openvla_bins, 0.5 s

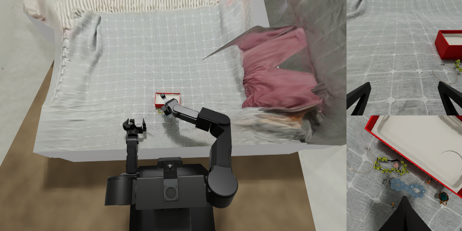R -31 -37 1269, -13 17 98, 83 -51 20, 0. L -252 31 1238, -2 -74 67, 100 -1 2, 99. Camera 1235, 1 -38 -93

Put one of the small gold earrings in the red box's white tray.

131 150 122 109 141 125 97 128 128 128 128 128 128 252
